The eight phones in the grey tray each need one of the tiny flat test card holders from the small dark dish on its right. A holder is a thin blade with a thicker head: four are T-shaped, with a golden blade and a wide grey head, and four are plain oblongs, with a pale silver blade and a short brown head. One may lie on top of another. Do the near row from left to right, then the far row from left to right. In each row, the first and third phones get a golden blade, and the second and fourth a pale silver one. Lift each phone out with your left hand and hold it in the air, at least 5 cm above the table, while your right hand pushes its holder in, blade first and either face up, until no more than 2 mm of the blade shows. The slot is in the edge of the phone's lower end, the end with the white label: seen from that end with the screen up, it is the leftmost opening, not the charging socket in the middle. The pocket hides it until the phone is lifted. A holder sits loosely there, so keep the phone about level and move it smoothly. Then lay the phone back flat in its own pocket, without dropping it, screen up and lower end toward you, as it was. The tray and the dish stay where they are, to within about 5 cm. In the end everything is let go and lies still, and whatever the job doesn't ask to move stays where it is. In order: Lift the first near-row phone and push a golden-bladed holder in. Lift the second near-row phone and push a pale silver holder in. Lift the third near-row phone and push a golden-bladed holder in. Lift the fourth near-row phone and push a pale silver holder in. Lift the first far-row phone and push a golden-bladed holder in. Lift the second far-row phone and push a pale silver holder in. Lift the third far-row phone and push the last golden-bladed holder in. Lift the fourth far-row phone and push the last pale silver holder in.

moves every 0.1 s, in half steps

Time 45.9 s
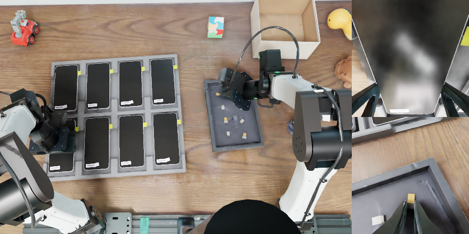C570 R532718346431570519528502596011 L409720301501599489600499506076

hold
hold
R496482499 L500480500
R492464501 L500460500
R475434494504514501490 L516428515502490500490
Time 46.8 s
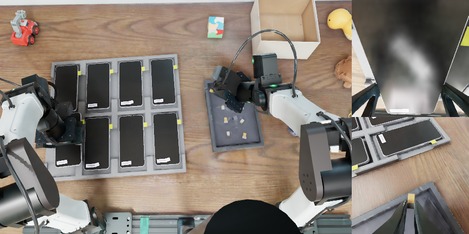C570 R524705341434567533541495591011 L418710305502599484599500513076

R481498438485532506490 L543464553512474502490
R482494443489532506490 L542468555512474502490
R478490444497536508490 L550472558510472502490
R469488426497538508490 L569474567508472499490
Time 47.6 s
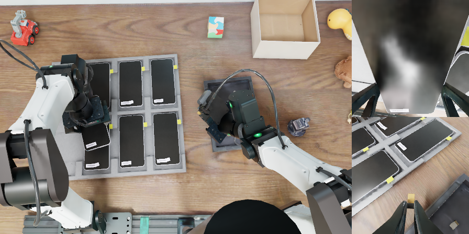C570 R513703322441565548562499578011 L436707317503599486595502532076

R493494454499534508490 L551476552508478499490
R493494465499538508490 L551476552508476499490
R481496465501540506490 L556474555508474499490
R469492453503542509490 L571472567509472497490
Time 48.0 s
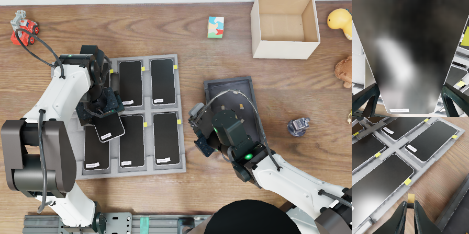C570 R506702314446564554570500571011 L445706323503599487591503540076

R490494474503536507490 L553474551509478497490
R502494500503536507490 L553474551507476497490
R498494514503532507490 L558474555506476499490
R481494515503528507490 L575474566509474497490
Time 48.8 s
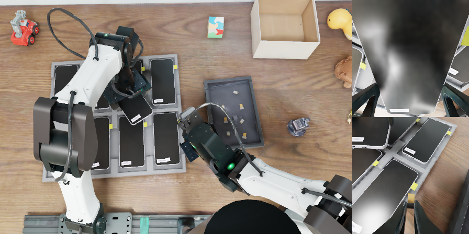C570 R501703314456564564582500557011 L464705336505599488582503557076

R486482514505506507490 L556474543507480497490
R491486509503504505490 L552476528507480497490
R493484507503504507490 L548476517507482497490
R493482507505504507490 L552476516507482497490
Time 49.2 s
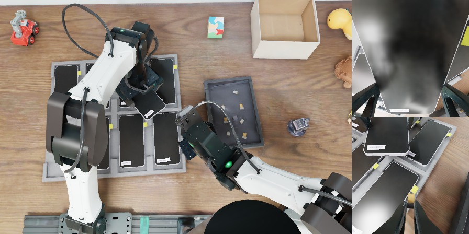C570 R500703315457564564583500556011 L472705338505599489578503563076

R493484505505504507490 L550476516507484497490
R493486505503504507490 L540478514507486497490
R495488503503504505490 L528478514507490497490
R495490503 L522478513507490497490
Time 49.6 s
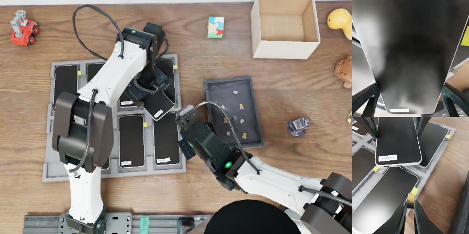C570 R500702315456563565583501555011 L477704338505599489574503567076

R498492502 L522478513507492497490
R498494502 L525478512507492497490
R500496500 L529478510507494497490
R498496500 L526478512507494497490
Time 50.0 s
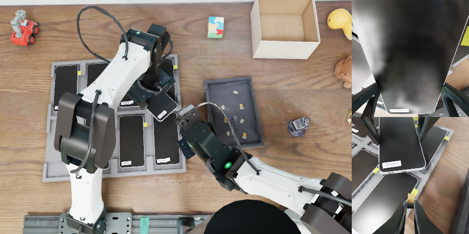C570 R500701316457562566584501554011 L480704337505599489572504569076

R498496500 L524478514507494495490
L518478515507496495490
L514478516507496495490
L511478518507498497490
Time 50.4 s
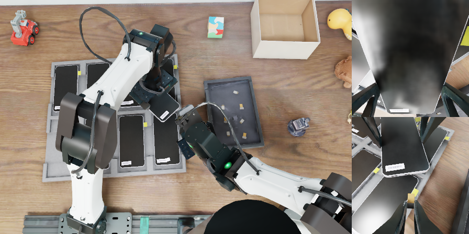C570 R500701316457562566584501555011 L481704336505599489571504570076

L511478518507498497490
L512478516507500495490
L510478516507500497490
L508482511507500497490
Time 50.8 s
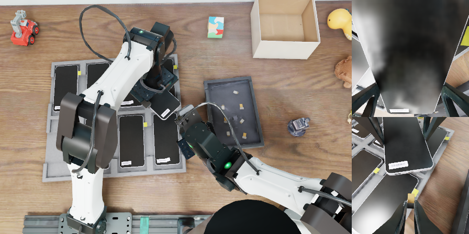C570 R500701316457562566584501555011 L482703338506599491571502571076

L505486507
L502492502
L502494502
L502494502
L500494502
L500494502
L500494502
L500494502
L500494502
L500494502
L500494502
L502494502
R497500504 L500494502
R493500505 L500494502
R491502507 L500496500
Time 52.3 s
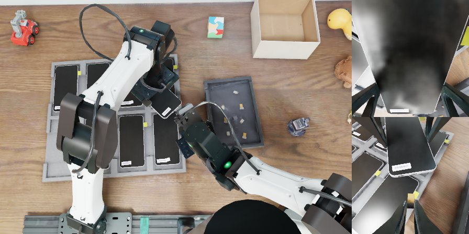C570 R499700316456560566584501555011 L483702338507599492571501571076

R489508508498500500490 L500496500
R491514507 L500496500
R491520507494500497490
R493524503492500497490
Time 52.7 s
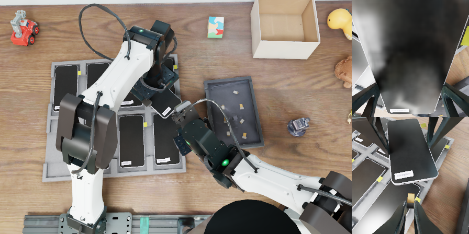C570 R497698318455559567584502555011 L483702338507599492571501571076

R496524501492500497490
R498524500492500497490
R500524498492500497490
R500524498494500497490
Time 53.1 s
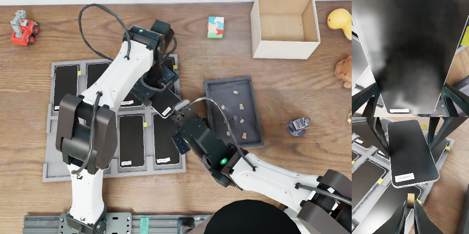C570 R496698318455559567584502554011 L483702338507599492571501571076

R503526496492500497490
R503526496493500495490
R503520496494500497490
R501512496
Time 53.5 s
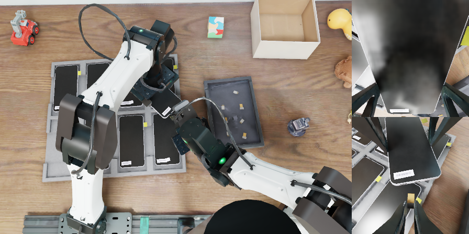C570 R496700318456560566584502554011 L483702338507599492571501571076

R500508498
R500506498
R500504498
hold
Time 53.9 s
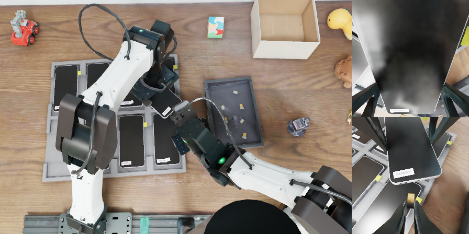C570 R496701318456561566584502554011 L483702338507599492571501571076

hold
L505502497
L509502495
L513504492498502500490
L518504489
L516506490498502502490
L514506490498502502490
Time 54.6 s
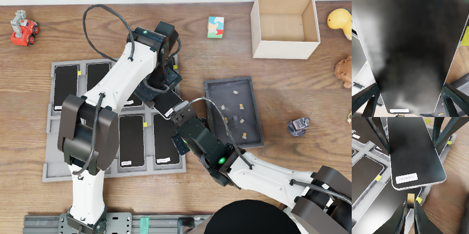C570 R496701318456561566584503554011 L485702337507599492572501570076

L511506492
L511506494498504502490
L509506493
L507506495
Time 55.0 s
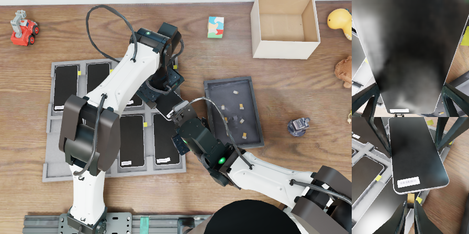C570 R496701318456561566584503554011 L486702337507599492572501569076

L505506497
L505506497
L505506497
L505506497
L505506497
L505506497
L505506497
L504506499
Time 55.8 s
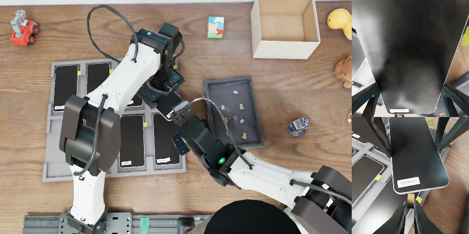C570 R496701318456561566584503554011 L486702337506600492573501569076

L504504499
L504504499
L504504499
L504504499
L504504499
L504504499
L502504498
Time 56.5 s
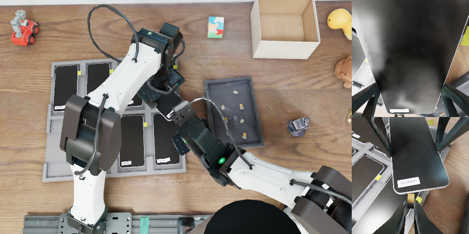C570 R496701318456561566584502554011 L486702337505600492573502568076

L502504498
L502506498
L502508498
L502510498
L500510498498498500490
L500512498
L500514498496498499490
L501514496
L500514498
R500496502 L498510498
